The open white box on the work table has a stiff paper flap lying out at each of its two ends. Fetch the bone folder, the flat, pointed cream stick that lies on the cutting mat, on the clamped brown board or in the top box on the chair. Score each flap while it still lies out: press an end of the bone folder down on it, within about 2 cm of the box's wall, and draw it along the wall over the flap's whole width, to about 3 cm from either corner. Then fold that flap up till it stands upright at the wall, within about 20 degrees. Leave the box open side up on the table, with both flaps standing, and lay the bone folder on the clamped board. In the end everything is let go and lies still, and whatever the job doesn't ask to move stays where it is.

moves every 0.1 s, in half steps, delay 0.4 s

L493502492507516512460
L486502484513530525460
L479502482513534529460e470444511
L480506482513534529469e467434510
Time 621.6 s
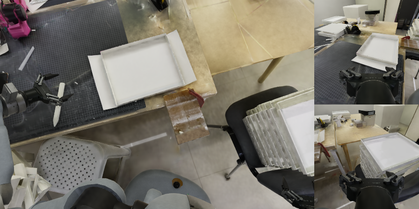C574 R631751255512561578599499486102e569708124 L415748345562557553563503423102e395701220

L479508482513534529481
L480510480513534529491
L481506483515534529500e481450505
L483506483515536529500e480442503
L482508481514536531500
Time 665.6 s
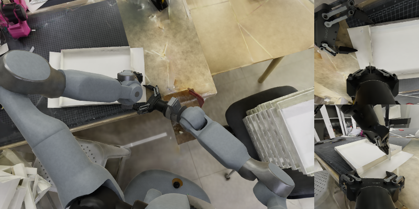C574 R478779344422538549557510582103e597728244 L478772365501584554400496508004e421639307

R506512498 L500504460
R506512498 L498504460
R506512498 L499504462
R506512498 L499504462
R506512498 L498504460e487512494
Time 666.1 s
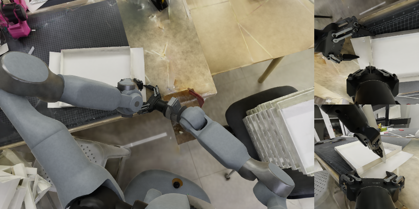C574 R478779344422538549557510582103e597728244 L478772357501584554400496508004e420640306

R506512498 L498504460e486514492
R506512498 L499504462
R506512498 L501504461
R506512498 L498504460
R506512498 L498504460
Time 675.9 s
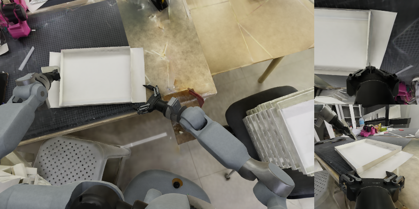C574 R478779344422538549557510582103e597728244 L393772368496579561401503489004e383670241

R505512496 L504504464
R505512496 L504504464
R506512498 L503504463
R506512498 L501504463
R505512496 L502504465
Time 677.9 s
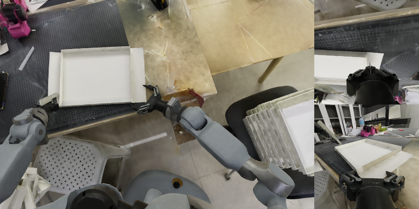C574 R478779344422538549557510582103e597728244 L395772336496579561401503489004e387667210

R505512496 L507504466
R505512496 L508504465
R506512498 L506504464
R506512498 L504504477e511504477
R505512496 L503504490e508508486
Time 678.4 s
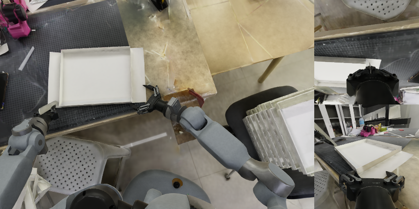C574 R478779344422538549557510582103e597728244 L396772328496579561401503489004e390667202

R505512496 L503504497
R506512498 L502504495
R506512498 L502502495
R505512496 L503502497
R505512496 L503502497
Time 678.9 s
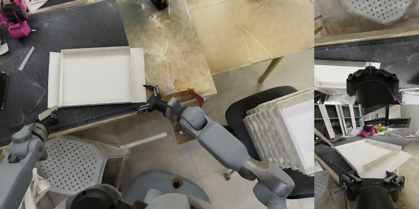C574 R478779344422538549557510582103e597728244 L396772323496579561401503489004e392667197

R506512498 L501502497
R506512498 L501502497
R505512496 L501502497
R505512496 L501502497
R506512498 L501502497
R506512498
R505512496
R505512496
R506512498
R506512498 L501488502
R505512496 L501474504
R505512496 L493468558
R506512498 L487468609501500502497e468530580
R506512498 L484470636
R505512496 L477476634501498504497
R505512496 L475484629e470496628
R506512498 L478482632501498504497e479482633
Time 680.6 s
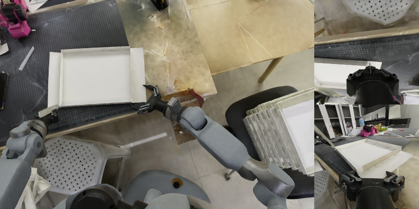C574 R478779344422538549557510582103e597728244 L398771327498582558401505489004e391667202

R505512496 L476488626499498504497
R505512496 L473488629499496504497
R505512496 L472494627499496503497
R505512496 L473498629
R505512496 L476502579
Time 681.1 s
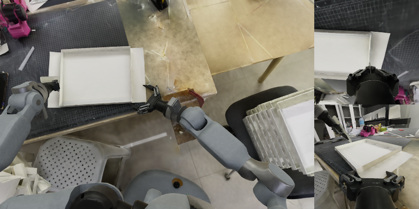C574 R478779344422538549557510582103e597728244 L396768358498584555401504490004e384668232

R505512496 L481500530
R505512496 L489506506
R505512496 L497500514
R505512496 L497500516e504490518
R505512496 L498502511
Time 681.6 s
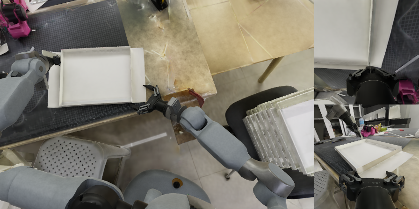C574 R478779344422538549557510582103e597728244 L393770382497585553401503489004e386664260

R505512496 L499502503
R505512496
R505512496
R505512496
R505512496
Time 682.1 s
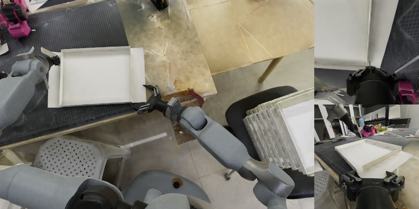C574 R478779344422538549557510582103e597728244 L393771383497584554401503489004e386663261

R505512496
R505512496
R505512496
R505512496
R505512496
R505512496
R505512496
R505512496
R505512496 L499504496
R505512496 L500506494
R505512496 L500506487
R505512496 L501508480
R505512496 L500508472
R505512496 L500506470
R505512496 L500502470
R505512496 L499502468
R505512496 L497502469
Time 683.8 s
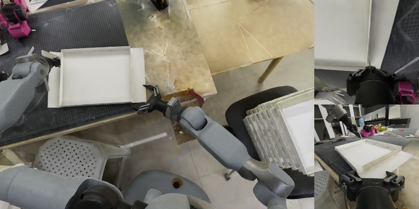C574 R478779344422538549557510582103e597728244 L393772381497584555401503489005e386663259

R505512496 L497502469
R505512496 L497502480
R505512496 L495502491
R505512496 L494502496
R505512496 L495502498
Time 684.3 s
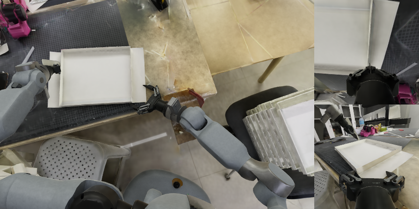C574 R478779344422538549557510582103e597728244 L394772374497584555401504489004e384665252

R505512496 L495502498
R505512496 L495502498
R505512496 L495502498
R505512496 L495502498
R505512496 L495502498
R505512496 L495502498
R505512496 L495502498
R505512496 L495502498
R505512496 L495502498
R505512496 L495502491
R505512496 L495502485
R505512496 L496502476
R505512496 L497502469
R505512496 L500502466
R505512496 L502502465
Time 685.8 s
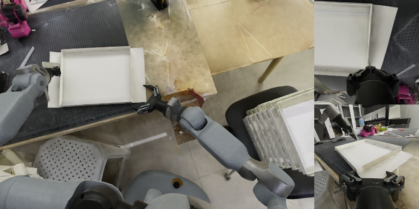C574 R478779344422538549557510582103e597728244 L394772372497584555401503489004e384665249

R505512496 L503502467
R505512496 L505500466
R505512496 L505500466
R505512496 L503500467e499492475
R505512496 L504500469e500492477
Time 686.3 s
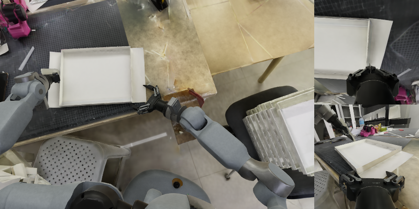C574 R478779344422538549557510582103e597728244 L394772364496584555401503489004e383666242

R505512496 L504500469
R505512496 L505500468
R505512496 L504500469
R505512496 L504500471
R505512496 L504500471
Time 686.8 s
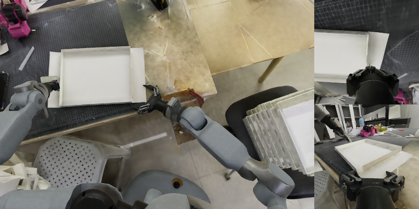C574 R478779344422538549557510582103e597728244 L394773356496584554401503489004e383665235

R505512496 L505500468
R505512496 L505500468e506510464
R505512496 L504498469e506512464
R505512496 L505498473
R505512496 L507498472
